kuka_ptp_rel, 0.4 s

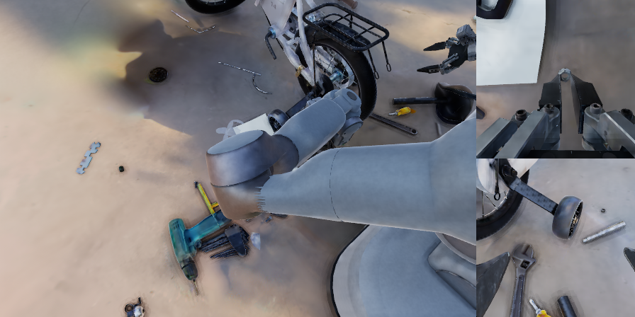R joints -115 52 58 95 30 0 -38, 288 -451 218, 73 31 -61, 38 -92 -2, 101. L joints 12 -66 74 -93 -127 21 -63, 279 23 82, 0 -1 -100, -29 -96 1, 10. Camera 109 472 956, 35 -29 -89, -65 -76 0

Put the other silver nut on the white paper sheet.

L: PTP_REL {A1 -0.08, A2 4.21, A3 1.23, A4 1.42, A5 3.24, A6 2.25, A7 5.61}
L: GRIP(0.0)
